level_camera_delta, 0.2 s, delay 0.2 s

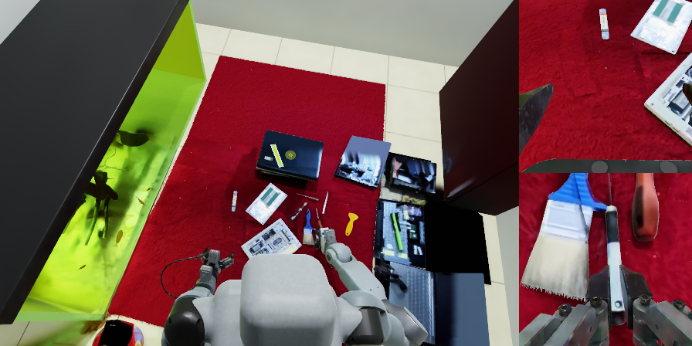R 323 1521 367, -7 90 43, 99 0 17, 9. L -152 1339 284, 15 62 77, 99 -3 -16, 101. Camera 1538, 1 90 44, 100 -1 0

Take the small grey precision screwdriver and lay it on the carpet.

R463457504500503509491 L525513529486502485482
